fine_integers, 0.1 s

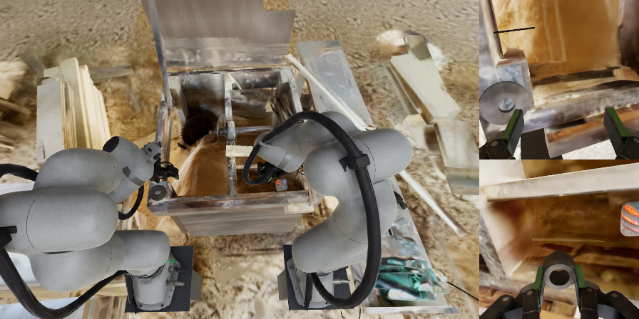R 368 -144 154, -10 34 -94, -5 -94 -33, 38. L 339 278 210, 9 -30 -95, 1 -95 30, 91. Camera -158 -31 1224, 50 0 -86, -1 -100 -1
36839,-14441,15431,-27936,478,1480,3769,33862,27819,21031,28317,364,1306,9080

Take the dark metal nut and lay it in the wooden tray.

36646,-15774,13363,-29356,-12,953,2,33485,30762,19456,29746,1173,701,9048
